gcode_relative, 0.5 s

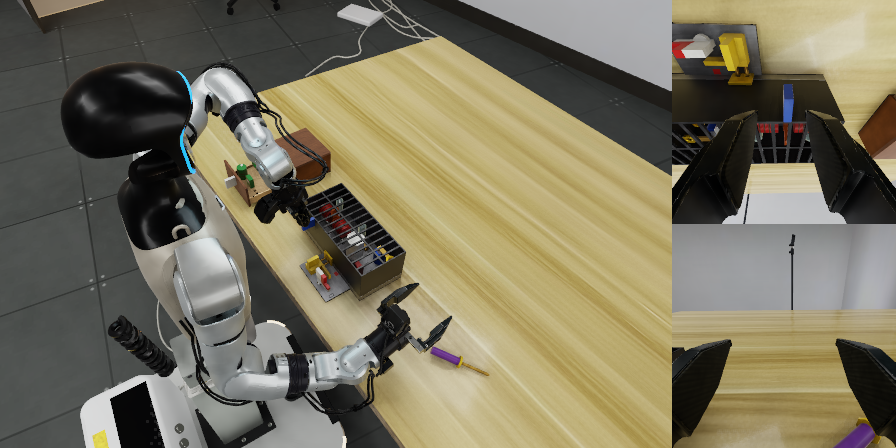R 327 -227 116, 98 11 18, 11 -99 -2, 78. L 222 65 120, 25 0 -97, -4 100 -1, 33. Camera -16 -480 790, 33 56 -76, 86 -51 0

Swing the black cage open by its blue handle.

T1 G91 G1 X0.0 Y0.1 Z-0.3
T2 G91 G1 X1.2 Y1.2 Z-1.0 A0.1 B0.1 C-0.1 S34.1
